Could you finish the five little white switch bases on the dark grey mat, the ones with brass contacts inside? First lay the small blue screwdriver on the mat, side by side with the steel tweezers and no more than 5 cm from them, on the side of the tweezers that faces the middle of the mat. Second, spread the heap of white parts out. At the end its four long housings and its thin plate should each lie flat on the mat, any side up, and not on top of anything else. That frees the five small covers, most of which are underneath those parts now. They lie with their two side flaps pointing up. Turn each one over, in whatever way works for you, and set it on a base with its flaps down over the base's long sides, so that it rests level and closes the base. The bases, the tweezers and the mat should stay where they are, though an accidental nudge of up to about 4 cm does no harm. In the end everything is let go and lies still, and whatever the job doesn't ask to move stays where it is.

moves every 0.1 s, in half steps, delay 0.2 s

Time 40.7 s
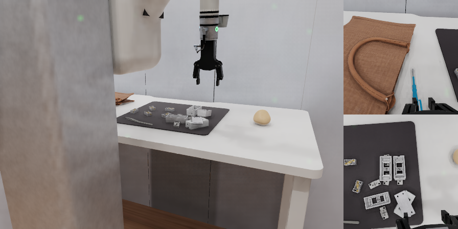C516 R529536463504599510591500459062e566430427 L423566506523577560594499465025e360474446

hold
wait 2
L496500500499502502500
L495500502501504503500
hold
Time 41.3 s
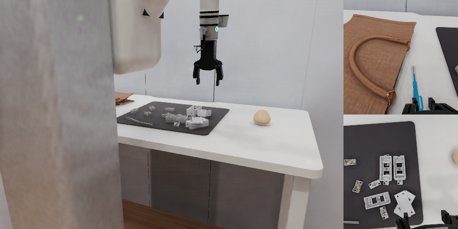C516 R529536463504599510591500459062e566430427 L422567505523577560594499465025e359474444

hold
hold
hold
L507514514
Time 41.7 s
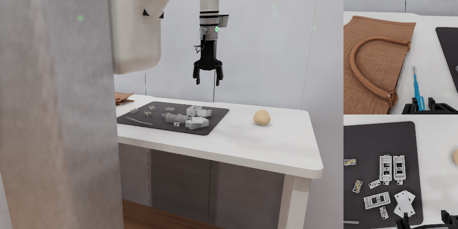C516 R529536463504599510591500459062e566430427 L422566505523577560593500464025e359474444

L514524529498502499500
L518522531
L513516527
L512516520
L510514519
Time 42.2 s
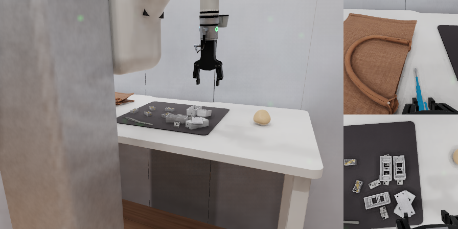C516 R529536463504599510591500459062e566430427 L423571510524577559593500463025e362476448

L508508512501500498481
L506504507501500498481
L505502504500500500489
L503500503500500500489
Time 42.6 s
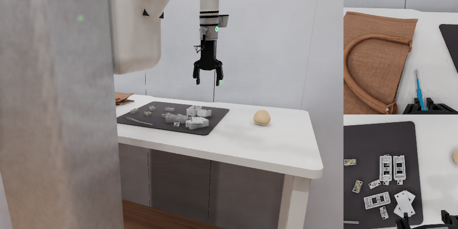C516 R529536463504599510591500459062e566430427 L424573512524577559593500463018e363477450

L501476503500500500489e493492497
L502454501
L499466502
L497490501
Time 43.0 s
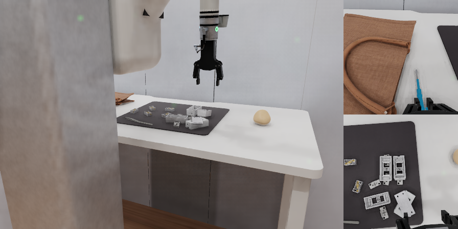C516 R529536463504599510591500459062e566430427 L425569513524577559593500462018e363477450

hold
hold
R501518518501500498500 L514490493500516500490
R505536536503500497500 L531482482500532500490
R503546546505500498460 L539480479502536501490
